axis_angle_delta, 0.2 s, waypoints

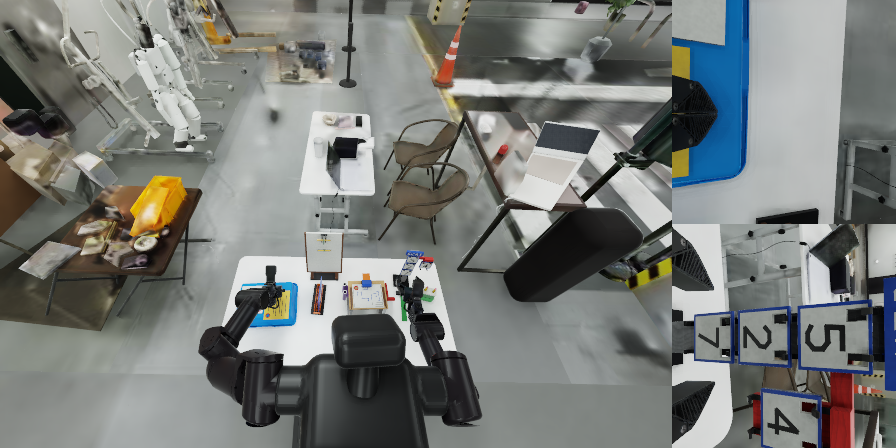R 567 -322 165, 92 -8 -39, -9 -100 0, 80. L 521 355 96, 51 2 -86, 5 -100 1, 0. Camera -81 67 1420, 62 -1 -79, 1 -100 2

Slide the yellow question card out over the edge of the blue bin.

right position: 0.0 0.0 0.0; rotation: -0.98 0.09 -0.20 0.1; gripper: 8.0
left position: -1.4 0.0 -0.3; rotation: 0.11 0.98 -0.13 0.7
